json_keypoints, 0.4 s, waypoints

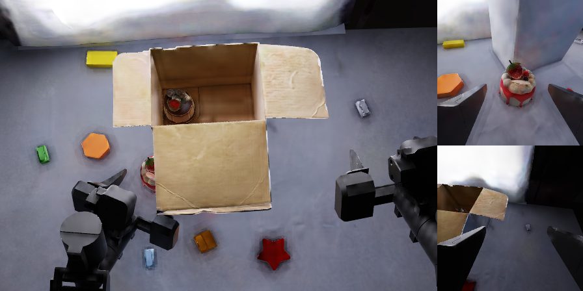R 449 -224 260, 81 11 -57, 13 -99 0, 86. L 470 131 51, 80 -42 -42, -44 -89 6, 86. Camera 279 13 893, 29 -2 -96, -6 -100 0
{"right": {"points": [351.5, -236.7, 329.0, 441.8, -171.3, 259.9, 456.0, -276.3, 260.3]}, "left": {"points": [373.6, 181.6, 101.0, 446.3, 83.3, 53.6, 493.3, 178.1, 47.4]}}

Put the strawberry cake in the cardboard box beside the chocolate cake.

{"right": {"points": [351.6, -236.8, 329.1, 441.8, -171.4, 259.9, 456.0, -276.4, 260.4]}, "left": {"points": [393.6, 167.5, 96.8, 468.8, 73.9, 50.6, 510.6, 156.3, 44.4]}}
